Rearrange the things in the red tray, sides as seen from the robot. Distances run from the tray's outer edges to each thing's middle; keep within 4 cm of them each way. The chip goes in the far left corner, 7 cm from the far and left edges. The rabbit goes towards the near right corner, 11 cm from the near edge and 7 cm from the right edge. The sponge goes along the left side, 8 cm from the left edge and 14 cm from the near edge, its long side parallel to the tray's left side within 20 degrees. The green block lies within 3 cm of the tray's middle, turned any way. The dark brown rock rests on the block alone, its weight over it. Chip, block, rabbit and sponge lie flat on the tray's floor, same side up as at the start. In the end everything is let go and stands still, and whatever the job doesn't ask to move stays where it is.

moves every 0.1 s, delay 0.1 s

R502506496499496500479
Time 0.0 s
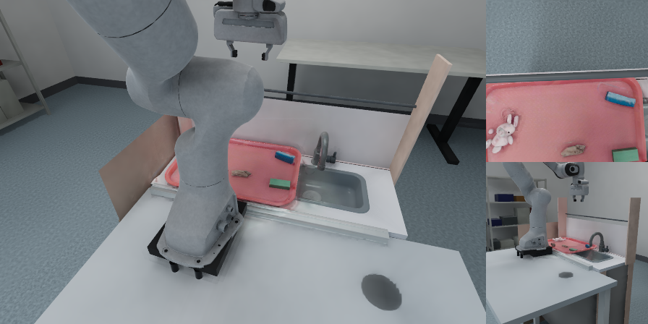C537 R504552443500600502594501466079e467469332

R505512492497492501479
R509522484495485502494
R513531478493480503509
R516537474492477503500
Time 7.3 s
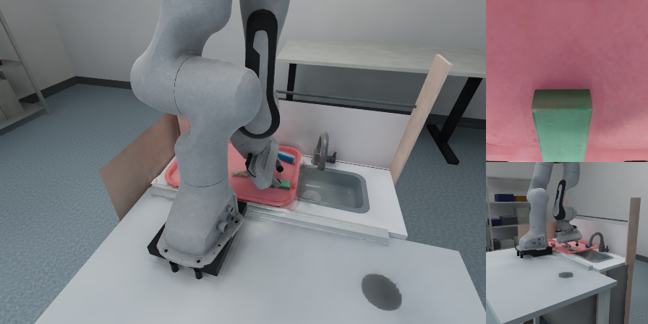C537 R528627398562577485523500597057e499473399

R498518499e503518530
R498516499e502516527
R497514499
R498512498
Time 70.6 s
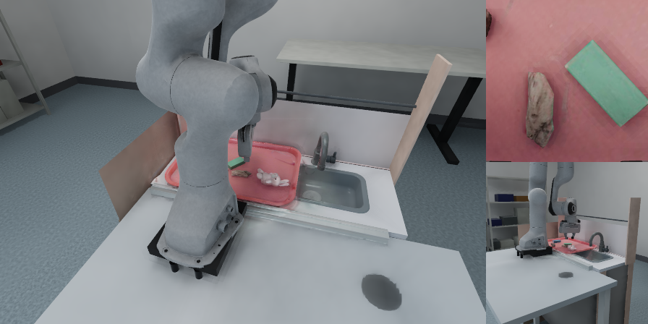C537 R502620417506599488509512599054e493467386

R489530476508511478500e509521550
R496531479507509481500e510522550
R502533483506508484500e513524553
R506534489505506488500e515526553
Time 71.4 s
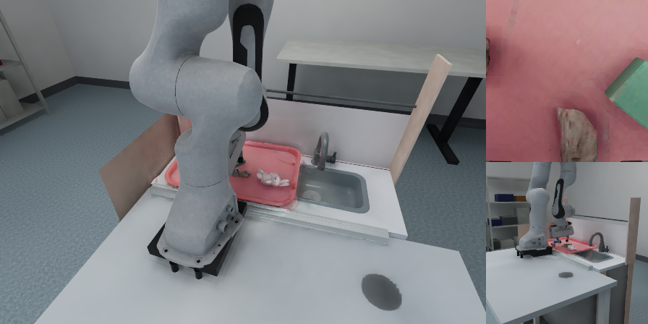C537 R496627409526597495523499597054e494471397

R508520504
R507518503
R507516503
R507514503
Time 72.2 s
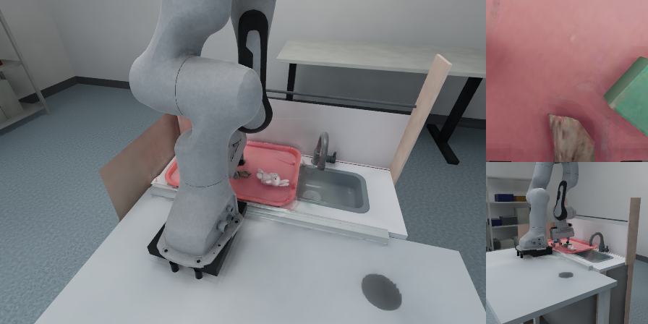C537 R497629410527596495522499597054e496474402

R503511499
R501508497
R501504496
R501500497
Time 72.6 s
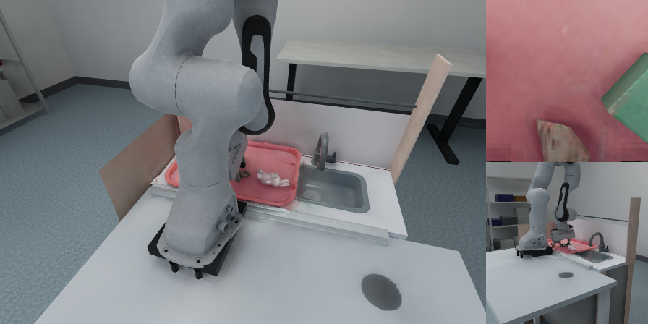C537 R498633411527596494522500598054e497476406

R500498499
R500496500
R500496501
R500496500
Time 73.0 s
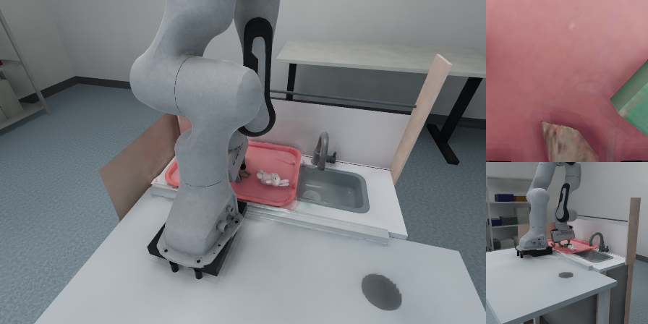C537 R498633410526596493522501597054e498477406

R500496500
R500496500
R500496500
R500496500
R500496500
R500497500
R499497499
R499498498
R499499498
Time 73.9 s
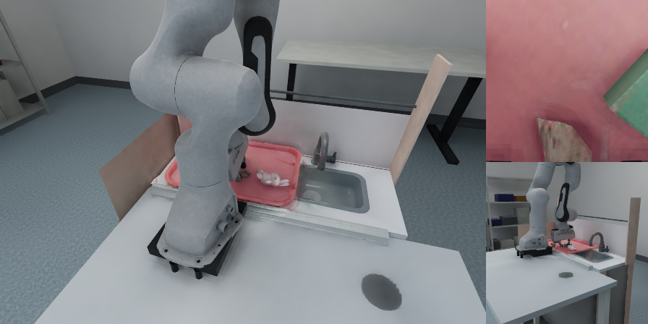C537 R498633411526596494522500598054e498477406

hold
hold
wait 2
R500501500499500500495
R500501500499500500495
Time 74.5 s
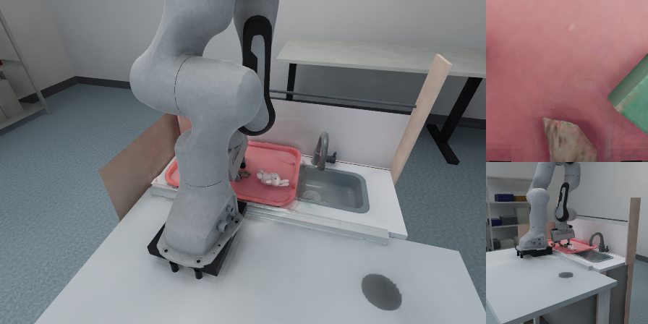C537 R498632410526596494522500598053e498476405

R500501500499500500493
R500501500499500500493
R500501500499500500493
R500501500500500500493
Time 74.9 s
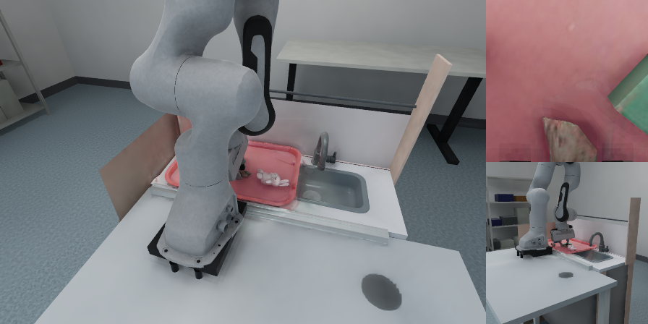C537 R498632410526596494522500598035e498476405

R500501500500500500495
R500501500500500500493
R500501500500500500493
R500501500500500500493
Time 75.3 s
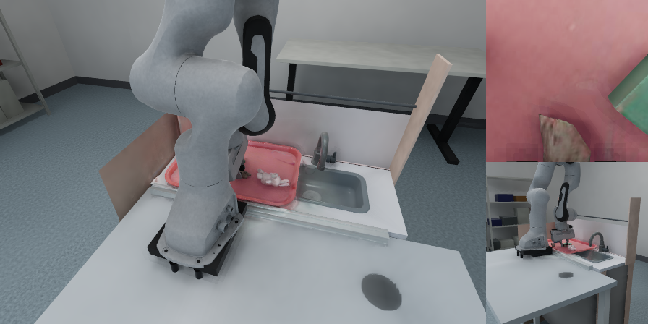C537 R498632410526596494522500598025e498476405

R500501500500500500493
R500501500500500500495
R500501500500500500495
R500501500500500500506
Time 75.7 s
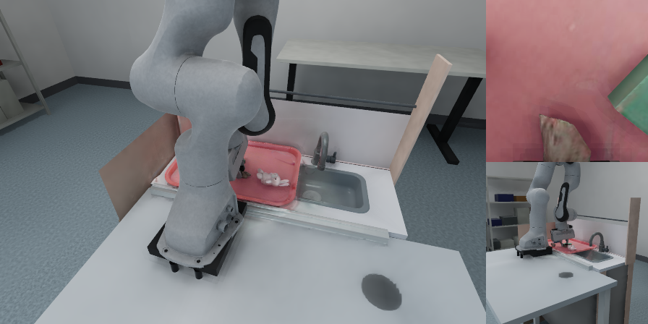C537 R498632410526596494522500598022e498476405

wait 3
R500497500
R500494500
R500486501
R500479501
R501470504501496501500
R501462507503493501500
R495458521505486501500
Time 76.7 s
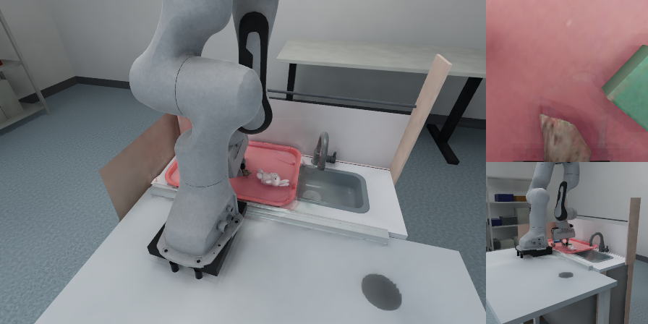C537 R499629411526596493520502598022e496474401

R490457533506481502500
R482465541505480501500
R477475543504481500500
R474484541502482499500
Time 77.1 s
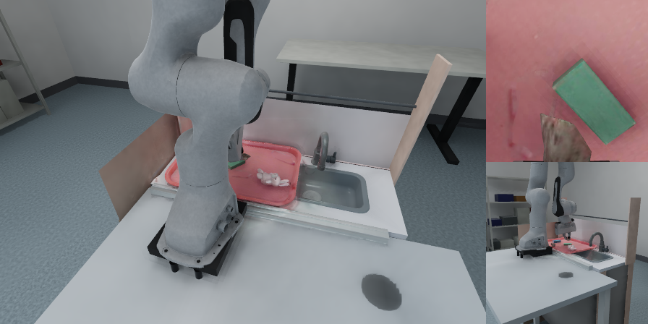C537 R497620421525597500503499600022e490467391

R469492539501482499500
R469497540501482499500
R470500540500483498500
R469506538499484498500
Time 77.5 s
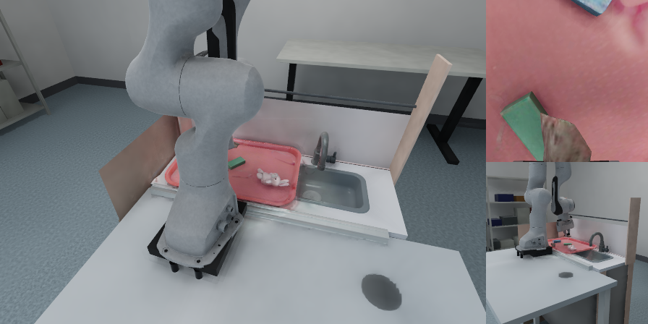C537 R488617432525597507485497599022e485467390

R466512535498483498500
R466517532498484499500
R470525527497486499500
R476530522497489499500
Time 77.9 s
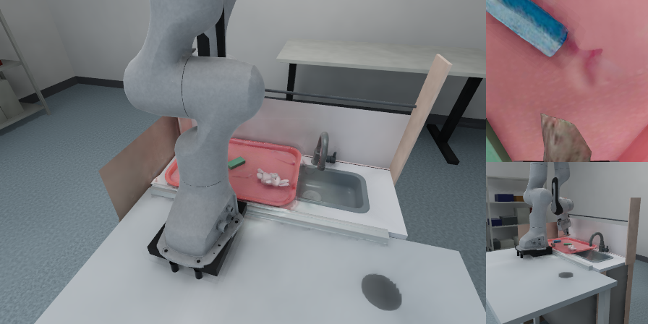C537 R478617441526596512468497595022e482468395

R482531517497491500500
R485529514498494500500
R488526512499495500500
R489521512500496500500
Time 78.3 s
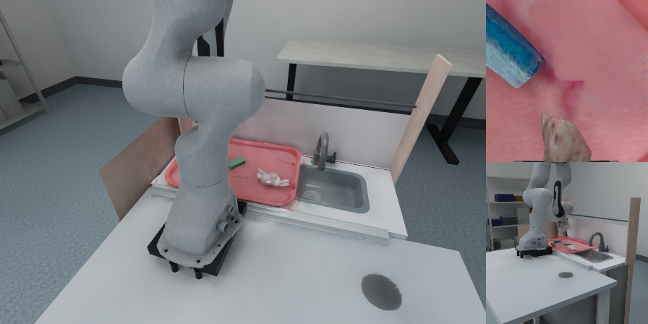C537 R473624444525596511459500591022e481473404

R490517511
R492515509
R494514507
R495513506
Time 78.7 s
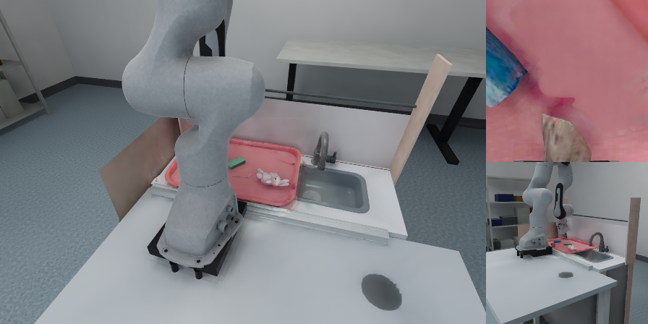C537 R471628446525596511456501590022e481476409

R495512505
R496511505
R496510505
R496509505
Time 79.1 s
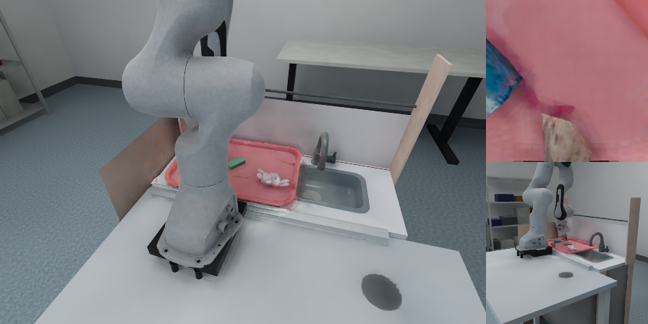C537 R471630446525596511456501590022e481477412

R496507506501500500533
R496506506501500500533
R496505506501500500522
R496505505
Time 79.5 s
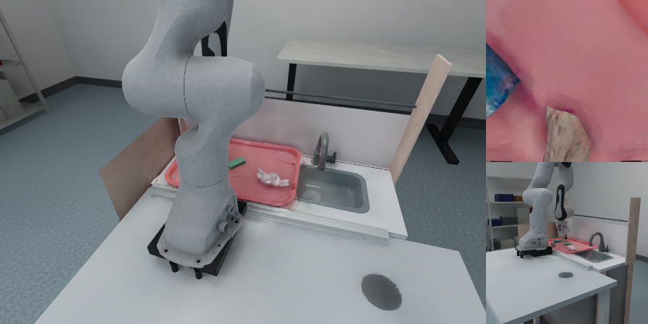C537 R471631446525596511456501590054e481478413

R497505504
R498504503
R499502501
hold
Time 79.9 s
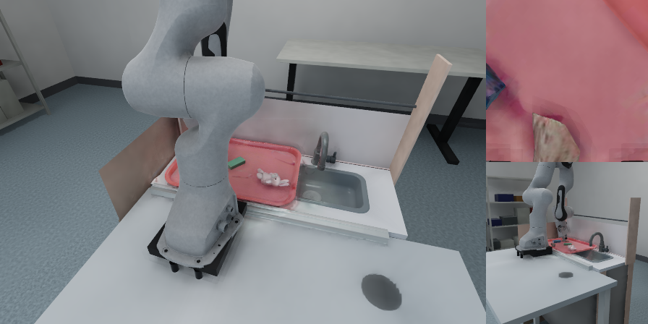C537 R470632447525596512456500590054e481479414

hold
hold
hold
hold
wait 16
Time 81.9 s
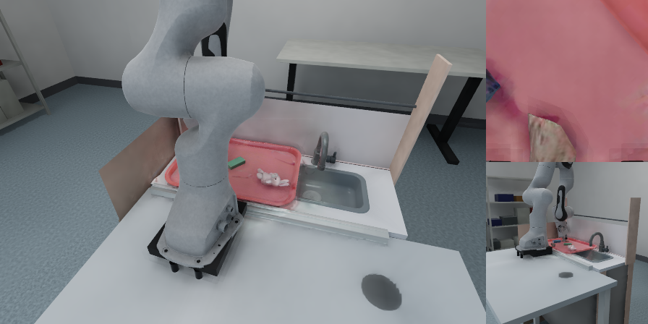C537 R470632447525596512456500590054e481479414

hold
hold
hold
hold
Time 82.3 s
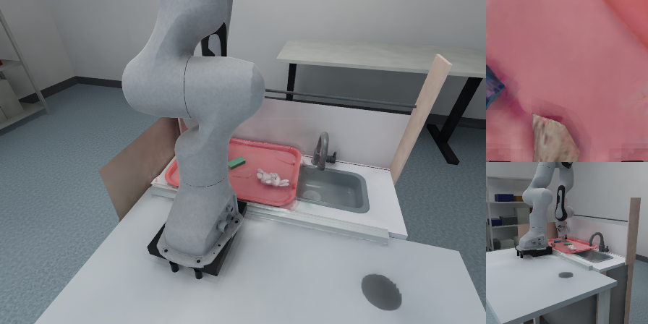C537 R470632447525596512456500590054e481479414

hold
R500497500
R499494500
R499487498499502499500
R499481495499503499500
R500477487498507496500
R502475480498511494500
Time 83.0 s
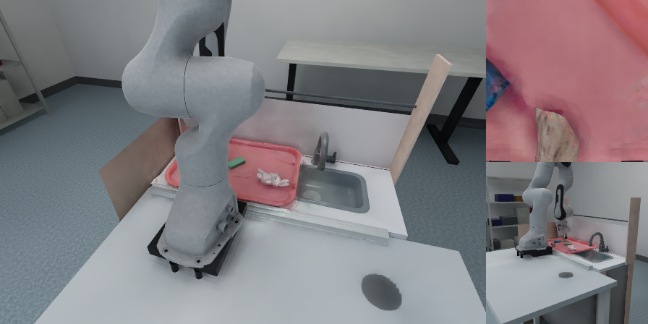C537 R470629446526596511459500591054e480477411

R504476472497516491509
R506478466497519489509
R507481462497521487506
R507483460497522487500
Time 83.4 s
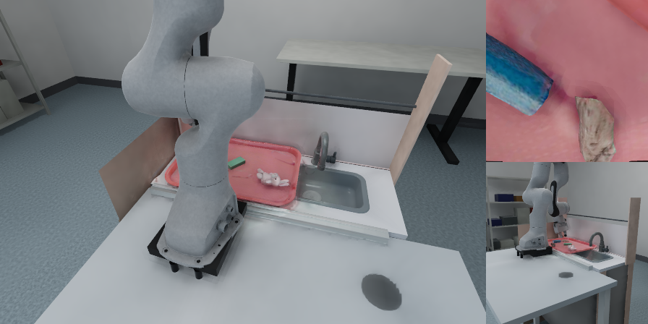C537 R471623439535594504476505597062e478471402

R507486459498523487500
R507488458498524487500
R507490458499524487500
R507491459499524487500
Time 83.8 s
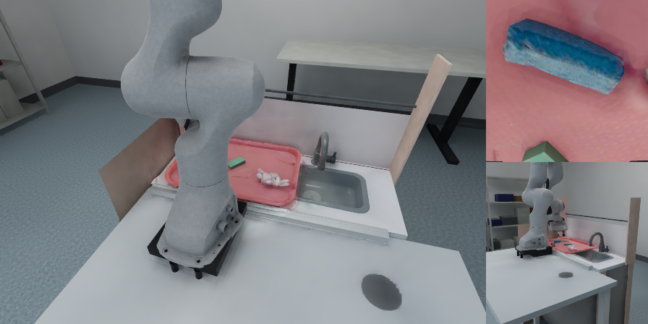C537 R475620426548588491501509600062e474468394

R503493472500516491500
R502493474500515491500
R502494476499515492500
R501494476499515492500
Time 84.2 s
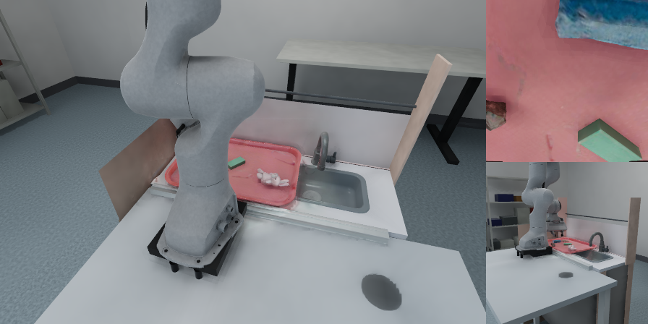C537 R477618417555582482520509598062e472467391

R499496483499510494500
R498496486500509495500
R498496487500508496500
R498496487500508496500
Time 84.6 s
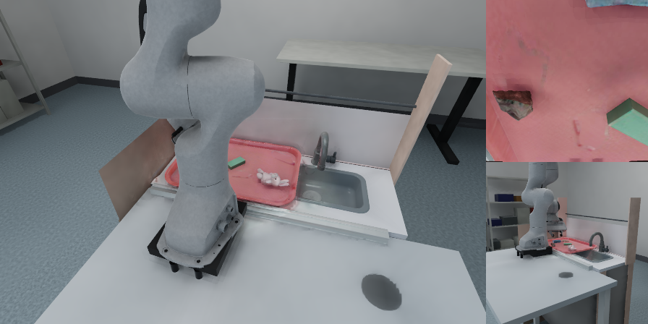C537 R479617411558577475531507595062e471466390

R498496488500507496500
R497497489500507496500
R497497490500507496500
R497497490499506497500
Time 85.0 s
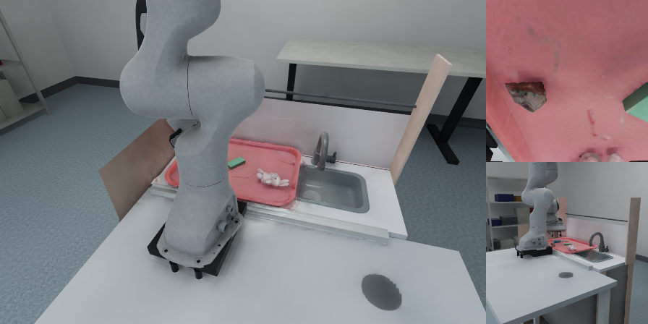C537 R480616408560575471537505593062e471466389

R496498491499505498500
R495498494499504499500
R495499497
R495499498
